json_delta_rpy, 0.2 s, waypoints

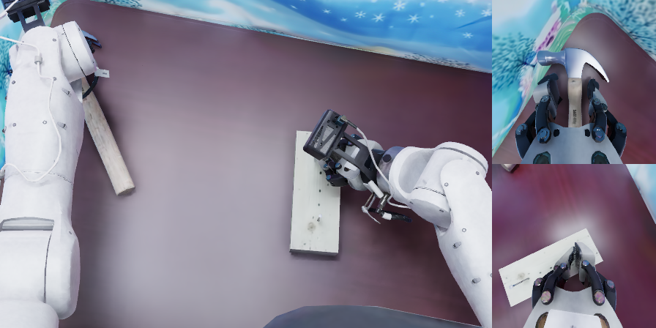R 487 -12 58, 27 71 -65, 94 -35 1, 0. L 598 454 34, 41 29 -86, 58 -82 0, 50. Camera 169 54 1025, 28 5 -96, 17 -99 0

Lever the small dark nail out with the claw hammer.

{"right": {"position": {"x": -6.9, "y": -6.0, "z": -14.7}, "rotation": {"roll": -1.5, "pitch": 1.3, "yaw": 0.0}}, "left": {"position": {"x": -1.1, "y": -1.9, "z": -9.2}, "rotation": {"roll": -0.1, "pitch": 0.2, "yaw": -0.1}}}
